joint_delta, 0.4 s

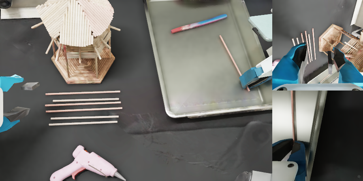R joints -33 100 -66 16 62 84, 282 -399 13, 14 16 -98, 15 -98 -14, 3. L joints 4 54 -44 -21 55 63, 266 143 127, 48 -38 -79, 82 -11 56, 28. Camera 5 32 697, 39 -18 -90, -19 -98 11

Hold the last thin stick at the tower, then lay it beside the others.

R495370532535537446497 L500500500500500500499
